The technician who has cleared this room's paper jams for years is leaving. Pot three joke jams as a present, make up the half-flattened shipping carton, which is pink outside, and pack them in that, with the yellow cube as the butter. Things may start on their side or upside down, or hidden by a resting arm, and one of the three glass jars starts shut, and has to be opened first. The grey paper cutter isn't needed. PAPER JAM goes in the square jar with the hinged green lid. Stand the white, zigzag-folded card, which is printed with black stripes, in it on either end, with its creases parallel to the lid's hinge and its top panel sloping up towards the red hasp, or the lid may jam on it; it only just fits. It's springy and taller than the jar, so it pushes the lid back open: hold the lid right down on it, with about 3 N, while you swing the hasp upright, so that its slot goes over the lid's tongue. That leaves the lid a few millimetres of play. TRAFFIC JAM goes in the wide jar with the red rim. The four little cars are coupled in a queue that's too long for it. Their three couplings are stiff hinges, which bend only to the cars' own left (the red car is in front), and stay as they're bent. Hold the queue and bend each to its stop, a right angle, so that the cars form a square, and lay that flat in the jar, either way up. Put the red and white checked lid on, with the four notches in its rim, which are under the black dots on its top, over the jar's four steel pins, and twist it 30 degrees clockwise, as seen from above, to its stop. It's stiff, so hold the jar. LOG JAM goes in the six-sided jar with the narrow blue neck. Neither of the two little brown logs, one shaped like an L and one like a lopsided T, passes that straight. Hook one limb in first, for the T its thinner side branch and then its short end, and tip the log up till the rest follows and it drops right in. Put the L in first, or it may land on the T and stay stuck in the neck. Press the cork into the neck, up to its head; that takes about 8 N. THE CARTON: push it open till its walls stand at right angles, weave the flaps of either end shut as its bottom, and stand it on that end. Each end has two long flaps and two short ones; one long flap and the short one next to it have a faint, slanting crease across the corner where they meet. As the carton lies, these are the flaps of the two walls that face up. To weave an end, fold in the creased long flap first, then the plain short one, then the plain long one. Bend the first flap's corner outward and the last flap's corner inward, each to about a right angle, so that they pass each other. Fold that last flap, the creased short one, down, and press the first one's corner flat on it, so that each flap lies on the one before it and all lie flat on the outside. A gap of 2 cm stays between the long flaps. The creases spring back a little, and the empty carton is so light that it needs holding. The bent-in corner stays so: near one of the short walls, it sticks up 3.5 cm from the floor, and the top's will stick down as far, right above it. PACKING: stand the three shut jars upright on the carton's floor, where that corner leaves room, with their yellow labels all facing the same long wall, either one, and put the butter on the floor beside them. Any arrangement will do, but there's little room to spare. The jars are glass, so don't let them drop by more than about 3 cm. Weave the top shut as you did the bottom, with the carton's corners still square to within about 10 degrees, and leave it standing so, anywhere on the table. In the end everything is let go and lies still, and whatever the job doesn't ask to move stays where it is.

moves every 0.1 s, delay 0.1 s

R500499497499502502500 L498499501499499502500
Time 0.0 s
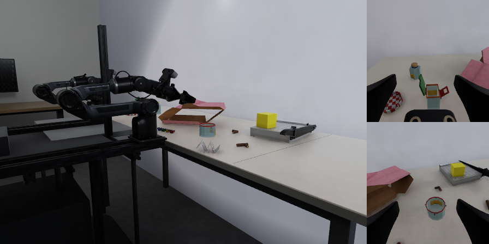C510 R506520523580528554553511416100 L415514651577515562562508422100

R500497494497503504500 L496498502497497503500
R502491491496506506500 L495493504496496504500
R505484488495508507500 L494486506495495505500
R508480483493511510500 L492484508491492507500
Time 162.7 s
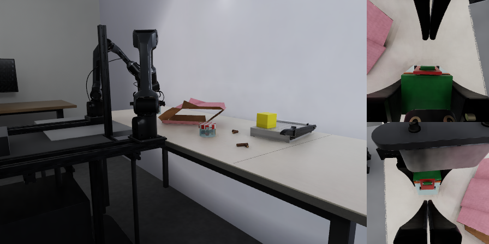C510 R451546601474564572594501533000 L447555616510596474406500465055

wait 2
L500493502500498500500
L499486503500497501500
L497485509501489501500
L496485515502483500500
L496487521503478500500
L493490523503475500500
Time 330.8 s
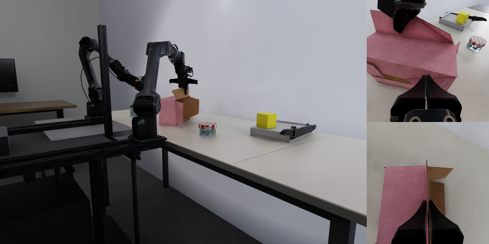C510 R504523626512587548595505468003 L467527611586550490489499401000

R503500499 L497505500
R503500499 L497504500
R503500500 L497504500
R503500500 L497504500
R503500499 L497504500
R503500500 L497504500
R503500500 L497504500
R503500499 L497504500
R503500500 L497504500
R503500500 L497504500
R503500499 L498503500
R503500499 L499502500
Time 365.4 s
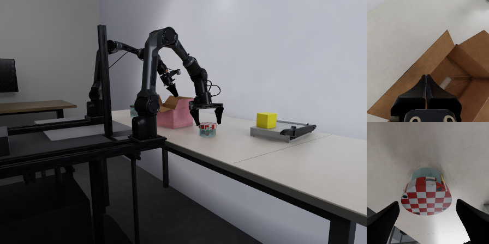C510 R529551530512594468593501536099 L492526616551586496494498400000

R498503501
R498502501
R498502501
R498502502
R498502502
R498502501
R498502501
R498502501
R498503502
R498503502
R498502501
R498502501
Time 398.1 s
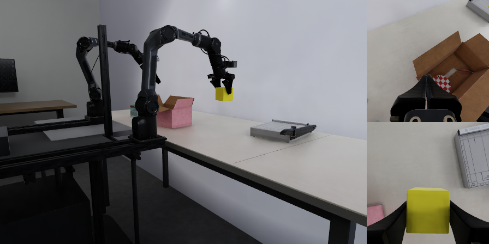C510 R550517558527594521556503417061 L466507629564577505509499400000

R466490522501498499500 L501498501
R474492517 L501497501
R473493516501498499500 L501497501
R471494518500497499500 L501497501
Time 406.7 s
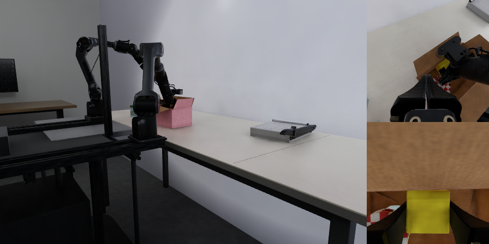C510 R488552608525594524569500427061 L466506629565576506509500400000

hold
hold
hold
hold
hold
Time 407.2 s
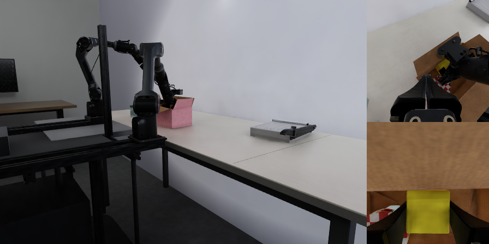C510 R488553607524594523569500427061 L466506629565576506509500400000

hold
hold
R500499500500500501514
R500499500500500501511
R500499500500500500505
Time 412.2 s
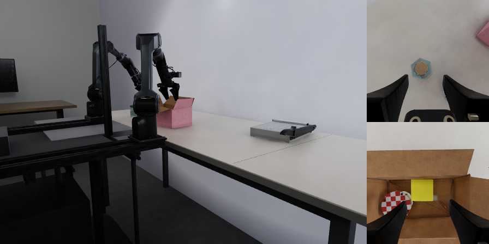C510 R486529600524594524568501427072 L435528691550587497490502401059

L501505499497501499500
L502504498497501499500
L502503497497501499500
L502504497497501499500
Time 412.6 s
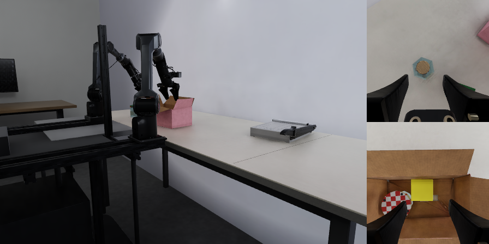C510 R486529600524594524568501427072 L435529692550586496490502401059

L502504496497501499500
L502504497497500499500
L502504497497500499500
L502504497497500499500
L502504497497500499500
L502504497497500499500
L501503497
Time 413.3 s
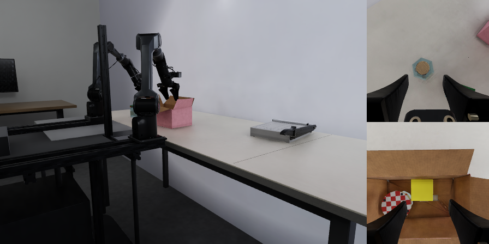C510 R486529600524594524568501427072 L436529692551586495490501401059

L500502497
L500501498
L499502499
L499502498
L500502498
L500502498
L500501498
L500502498
L500502498
L500502498
L500502498
L503508502
L507513506
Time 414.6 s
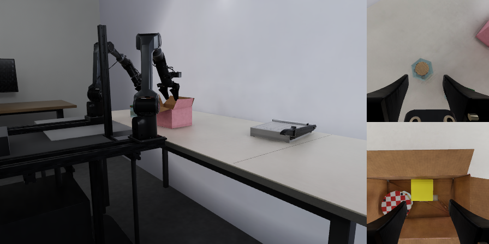C510 R486529600524594524568501427072 L436530692551586494489500401059

L511520506500501500500
L514521506
L515518505
L511513503
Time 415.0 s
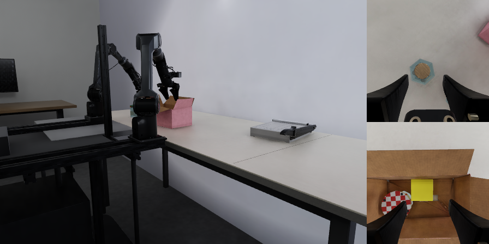C510 R486529600524594524568501427072 L439536693551586492489498401059

L509512501
L508512500
L507512500
L507511500
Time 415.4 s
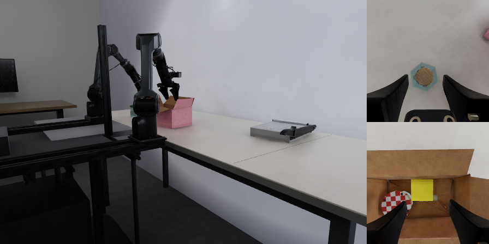C510 R486529600524594524568501427072 L441540693551585492489498401059

L505508500
L505507499
L505508499
L506510499
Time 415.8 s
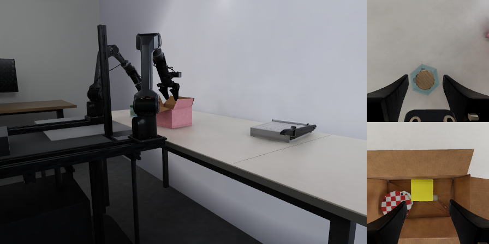C510 R486529600524594524568501427072 L442541693552585492489498401059

L505508499
L503505499
L502503499
L501502499
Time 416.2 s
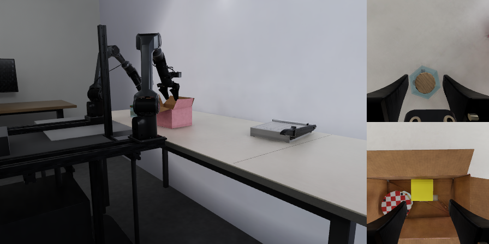C510 R486529600524594524568501427072 L443543693551585492489498401059

L501502499
L502502500
L502502500
L502502500
L501502500
L502502500
L501502499
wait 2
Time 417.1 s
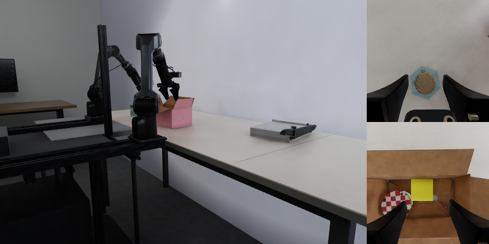C510 R486529600524594524568501427072 L443543693551586493489498401059

hold
hold
hold
hold
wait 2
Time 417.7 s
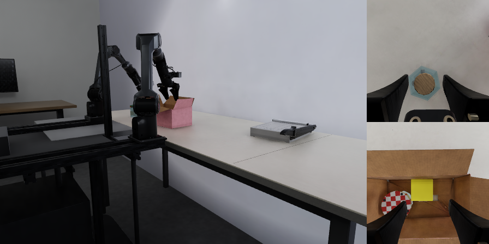C510 R486529600524594524568501427072 L443544692551586493488499401059

L500499500500500500460
L500499500500500500460
L500499500500500500460
L500499501500500500467
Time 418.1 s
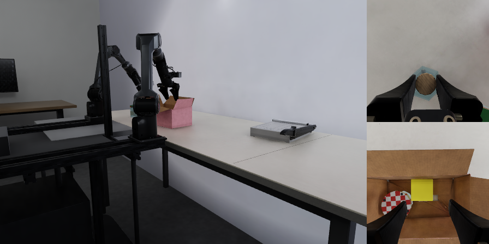C510 R486529600524594524568501427072 L443544693551586493489499401034

L500499501500500500467
L500499501500500500467
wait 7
R499497494 L502491498
R498494487 L504482495
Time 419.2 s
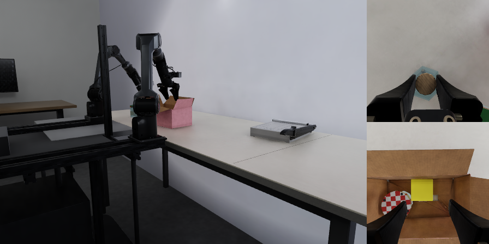C510 R486529600524594524568501427072 L444544693551586493489499401034

R496490479501500500500 L511475485501500501490
R495487474502499500500 L517469475502501502490
R495487475 L519469472
R495487475502499500500 L519470470502501501490
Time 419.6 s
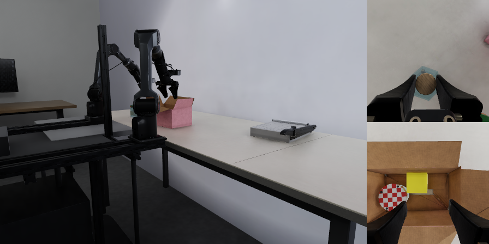C510 R484525592524594525569501428072 L448537687549587495488501401034

R494487474503499500500 L519470471
R494486472503499500500 L520469470503500500490
R496490480 L515476477
R496490481503499500500 L515475477
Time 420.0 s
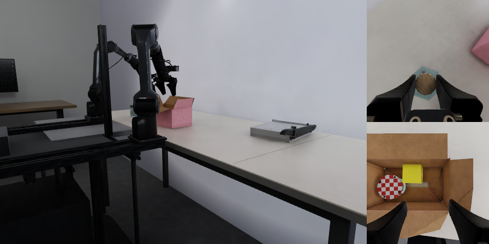C510 R483520583524593528570504429072 L455529678548587496487503401034

R495490478504499500500 L515473475502500499490
R494488474505499500500 L518470471503500499490
R496490481504499500500 L514475477503500499490
R496490483505499500500 L513476476502500498490
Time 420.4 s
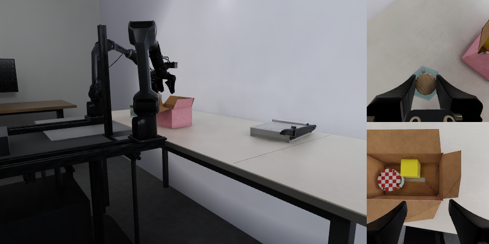C510 R481516575523592533571507430072 L460522670548588497486504401034

R496490482505499500500 L514474474503500497490
R495489478506499500500 L516470470503500497490
R497491484505499500500 L512475477502499497490
R498493487504499500500 L512476476502499497490
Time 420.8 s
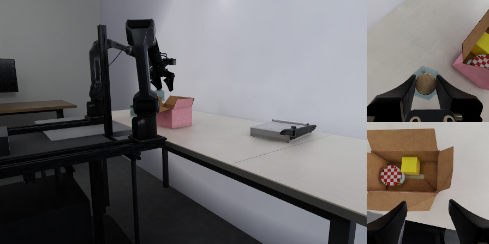C510 R479512568523589538573511432072 L465515661550587499486507401034

R498493489504499500500 L512475472502499497490
R497493488504499500500 L514472467501499496490
R498495491503499500500 L511476475501499496490
R498496492503499500500 L510478474501499496490
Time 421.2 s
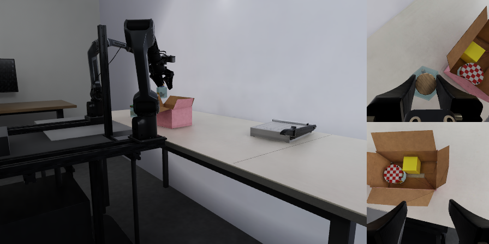C510 R479510564522588543573514433072 L470509652551586499486507401034

R498497493503499500500 L511478471501500496490
R498496493503499500500 L513475465500500495490
R499497495 L510478474500499495490
R499499498 L510480472500499496490
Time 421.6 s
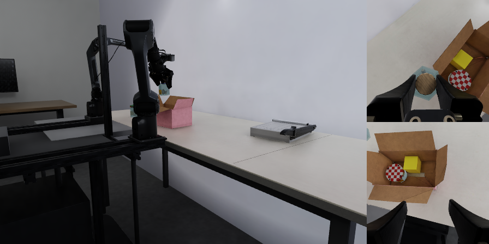C510 R478508562522586546574516435072 L474504642554584499486507401034

L511482469500499496490
L513481463499500496490
L510484472499500496490
L510487472499499497490
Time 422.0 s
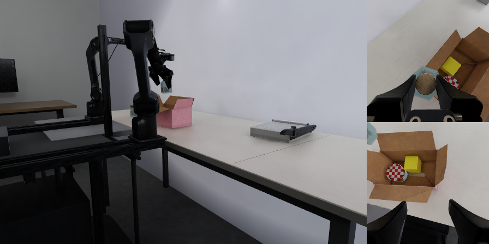C510 R478508562522586546574516435072 L478501631555583497486507401034

L511491468498499498490
L514492462498499499490
L511495471
L511499472498498500490
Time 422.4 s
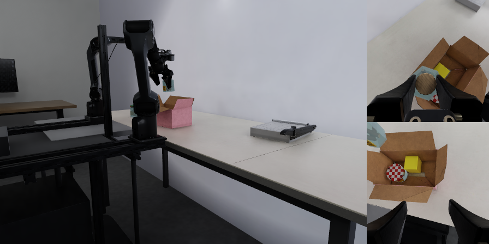C510 R478508562522586546574516435072 L481499619556583495486504401034

L513502469
L515504464498498500490
L512502473
L514505474498497500490
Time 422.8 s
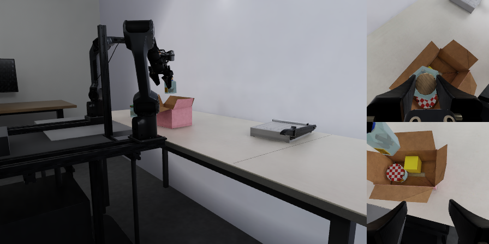C510 R478508562522586546574516435072 L485502608554584494487502401034

L517508473498496500490
L518510470498495501490
L514507477499496500490
L512506482500496500490
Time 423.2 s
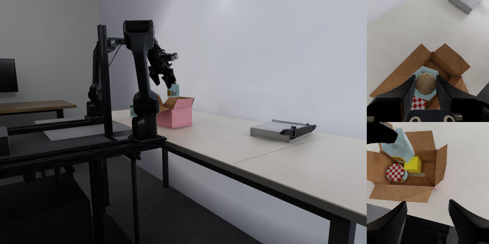C510 R478508562522586546574516435072 L490506599551586495491499400034

L511505486500497499490
L511504487500497499490
L510503489500497499490
L509501491
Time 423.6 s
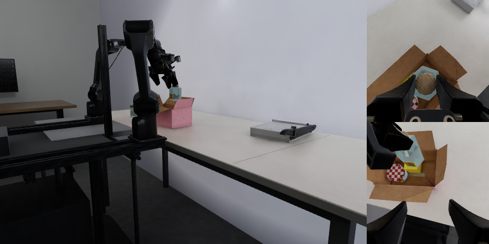C510 R478508562522586546574516435072 L493510595550586496494499400034

L507500494500498499490
L507500495
L507500495500498498490
L506500495
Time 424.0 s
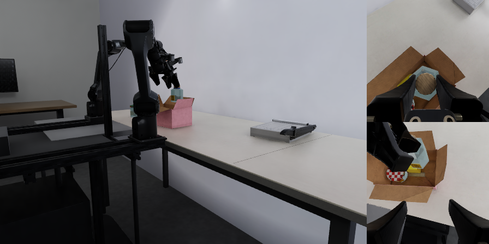C510 R478508562522586546574516435072 L494512593550587497496499400034

L506499495500498498490
L506497496
L506495498
L504494500
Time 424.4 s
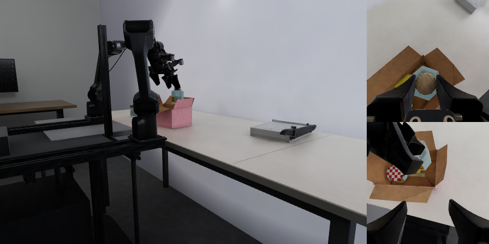C510 R478508562522586546574516435072 L495513591549587498498499400034

L503493500
L503493500
L503494500
L503494500
L503494500
L503493500
L503494500
L503494500
L503494499
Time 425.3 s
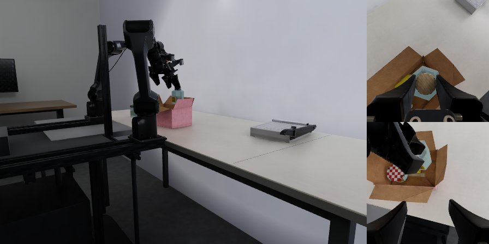C510 R478508562522586546574516435072 L495513591550587498498499400034

L503494499
L503494499
L503495500
L502495500
L502495500
L502495500
L502495500
L502495500
L502495500
L502495500
L502496499
L502496499
L504499499500499497490
L507503499501499496490
L507511498501499497490
L506518498
L504526499500500500490
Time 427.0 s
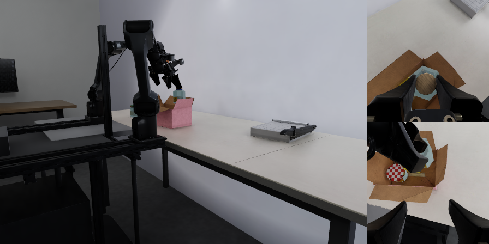C510 R478508562522586546574516435072 L497515591552585499499500400034

L503530500499501501490
L504529502
L505526504
L506523505
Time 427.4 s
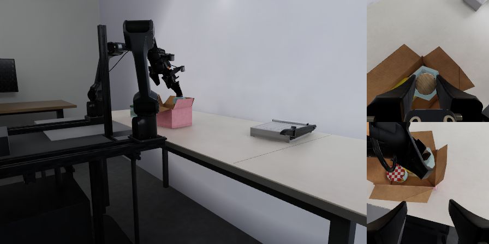C510 R478508562522586546574516435072 L497524591551586499498500400034

L507522506
L507522506
L507523506
L506523506
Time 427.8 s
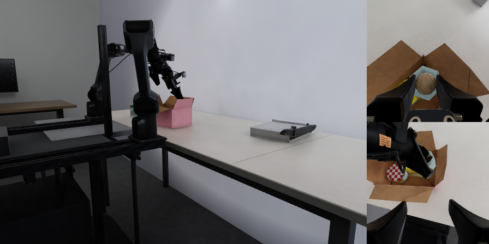C510 R478508562522586546574516435072 L499531592551586498498499400034

L505521505
L503515504
L502512504
L502511504
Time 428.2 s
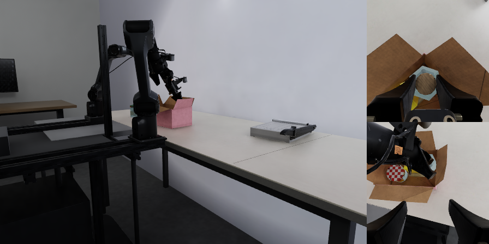C510 R478508562522586546574516435072 L500537592550586498498499400034

L502511504
L502509505
L502509505
L502509505
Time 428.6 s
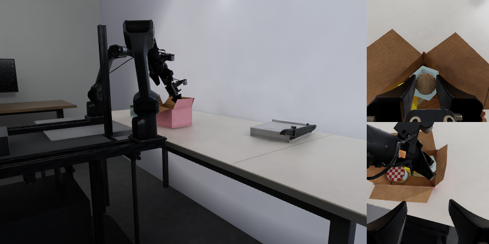C510 R478508562522586546574516435072 L500540592551586498497499400034

L501507504
L501507504
L501508504
L501506504
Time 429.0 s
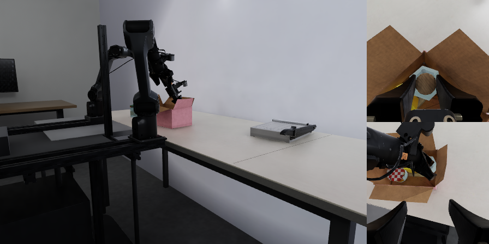C510 R478508562522586546574516435072 L500541592551586498497499400034

L501505504
L501503504
L500503504
L500503504
L500503504
L500503504
L500503504
L500503504
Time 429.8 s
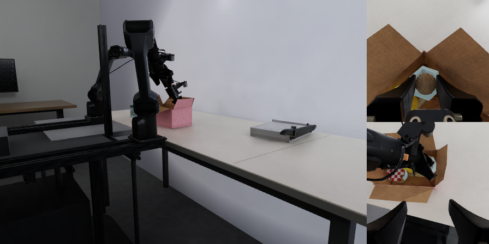C510 R478508562522586546574516435072 L501542592551586498497499400034

L500503504
L499503504
L499502503
L499502502
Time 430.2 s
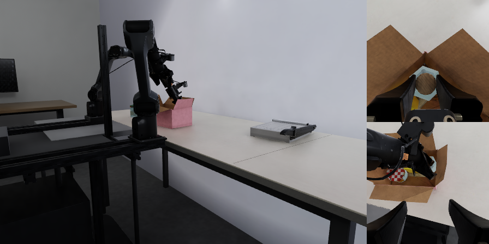C510 R478508562522586546574516435072 L501542592552585497497499400034

L499502503
L498502502
L499502502
L498502502
L498502502
L499502502
L499502502
L498502502
L498502502501500501514
L499502502501500501511
L498502502500499501508
L498502502
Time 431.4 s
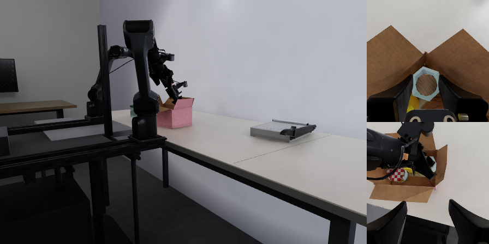C510 R478508562522586546574516435072 L501542593552585498498499400043

L498502502
L498502501
L498502501
L498502500
L498502500
L498502500
L498502501
L498502500
L498502500
L498502500
L498502500
L498502501
L498502500
L498502500
L499501500
L499494500
L499487500
L497477499
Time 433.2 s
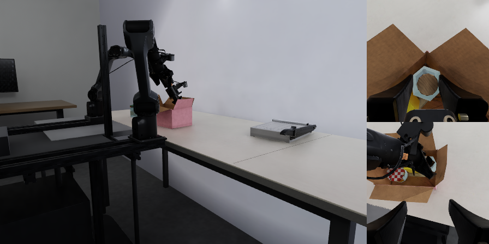C510 R478508562522586546574516435072 L500542593551586498498499400043

L496466498
L494456495
L492450493
L490450491
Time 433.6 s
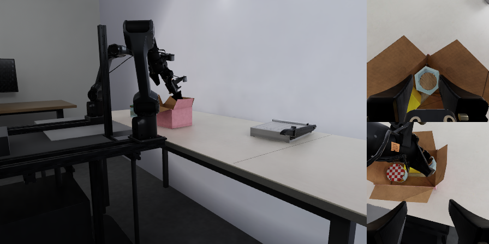C510 R478508562522586546574516435072 L500531594551586500500499400043

L488451489
L478464500503507502506
L470476511505511504506
L470486515505512504500
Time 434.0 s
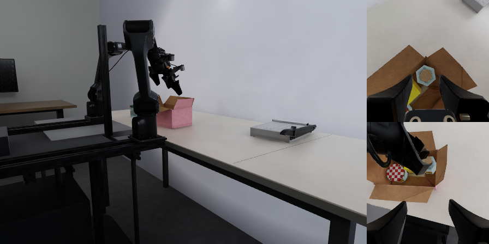C510 R478508562522586546574516435072 L495518593551586499495502400048

L468492521506511505507
L466494525506511505507
L464494527506512505500
L473495519504509504500
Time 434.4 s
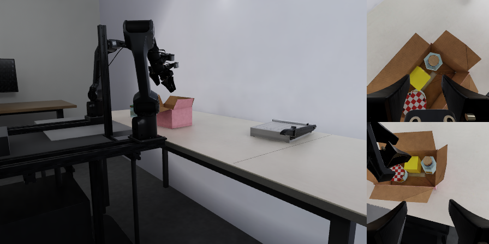C510 R478508562522586546574516435072 L485516602547588499483508402055

L473496519503509504507
L470497522503509504507
L466498526504511505500
L474498519503509504500
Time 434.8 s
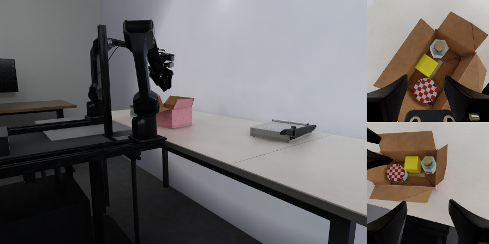C510 R478508562522586546574516435072 L476515610543590498473511404061

L474499519503508504508
L471501523503508504508
L466501527503509505500
L474500520502507504500
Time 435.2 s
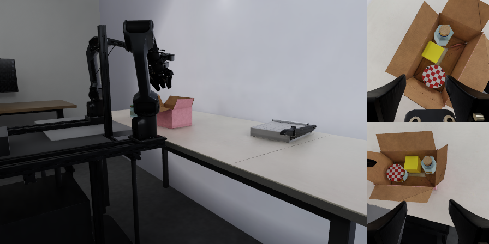C510 R478508562522586546574516435072 L468515618540592498465514407068

L474502519501506504508
L472503522501506504508
L468505526501507504500
L475503518501506503500
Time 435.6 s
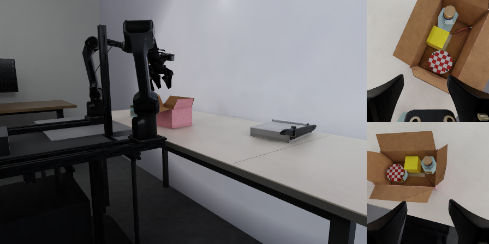C510 R478508562522586546574516435072 L460516627537593499460515410075

L475504518500505503507
L473505521499504504507
L469507526499504504500
L477505517499503503500
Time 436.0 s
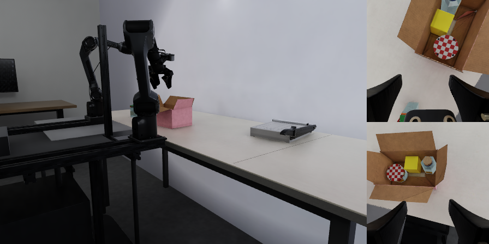C510 R478508562522586546574516435072 L452518636534594498457514411081

L478505516499503503506
L476506519498502503506
L472508524498502504500
L470510525497502504500
